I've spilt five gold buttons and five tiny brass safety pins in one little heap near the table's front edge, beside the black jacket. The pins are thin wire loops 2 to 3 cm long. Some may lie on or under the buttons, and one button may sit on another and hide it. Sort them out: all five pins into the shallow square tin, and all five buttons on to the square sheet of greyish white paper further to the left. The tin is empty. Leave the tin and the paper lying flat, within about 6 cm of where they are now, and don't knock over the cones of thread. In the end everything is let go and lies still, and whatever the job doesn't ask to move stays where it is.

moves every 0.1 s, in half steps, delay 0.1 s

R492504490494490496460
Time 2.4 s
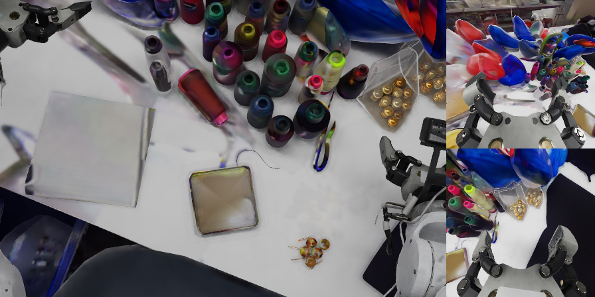C580 R576712294517560578598500478120e552705174 L439674347560524577579495439120e412702233

R482508481489482494460
R468516463480468487460
R458522450473456481460
R452526444470450478460
R449528443468446479460
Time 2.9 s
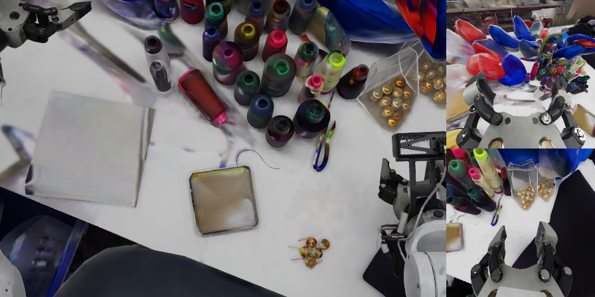C580 R568717284502573568598486511047e561701171 L439674347560524577579495439120e412702233

R446528442468446479462e591456491
R450526445470448478476e598448502
R448532441467446477491
R447532444467444477500
R446532446468444479500e593432549
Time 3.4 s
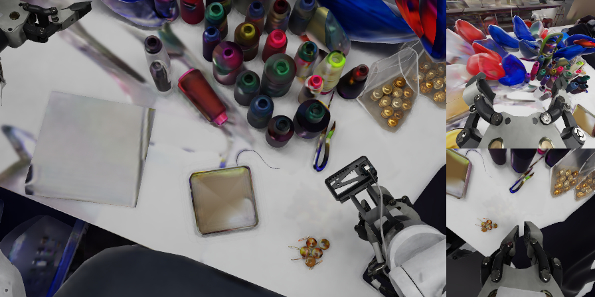C580 R556725270492590543580480556009e579692172 L439674347560524577579495439120e412702233

R450536445467446477500e607408569
R458542444468446474500
R456544444469446476500
R462546453472452479500
R472546462477460481500e516454595
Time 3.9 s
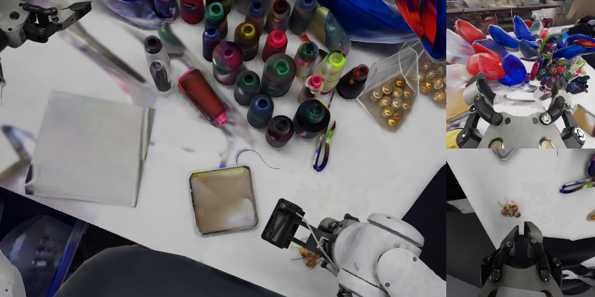C580 R542735255495599512541491591009e597676190 L439674347560524577579495439120e412702233

R482542477487474488500
R491536489493486492500
R496522495496494495500e497496520
R497508497e502490514
hold
